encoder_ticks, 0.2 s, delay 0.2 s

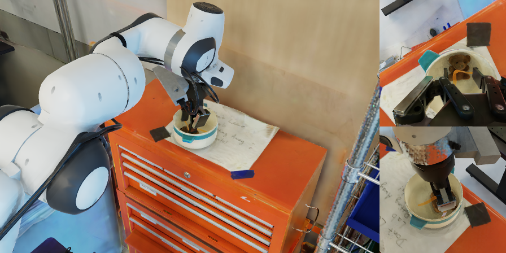R joints 2 39 6 -67 3 102 31, 715 112 50, -8 10 -99, 42 91 6, 49. Camera 75 -425 798, 57 47 -67, 64 -77 0
2075,2493,2122,1281,2082,3203,2405,49

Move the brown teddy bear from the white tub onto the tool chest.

2073,2493,2125,1259,2085,3227,2403,49
